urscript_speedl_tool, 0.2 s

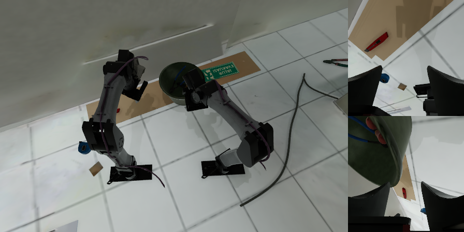R 48 751 475, -7 88 46, 17 47 -87, 61. L -230 729 484, -6 95 32, 92 18 -36, 87. Camera 945, -1 89 46, 100 2 0

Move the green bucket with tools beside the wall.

speedl(in_tool([0.003, -0.001, -0.002, 0.00, 0.00, 0.00]), a=5) # right
rq_move(74) # right
speedl(in_tool([0.000, 0.000, 0.000, 0.00, 0.00, 0.00]), a=5) # left
rq_move(0) # left
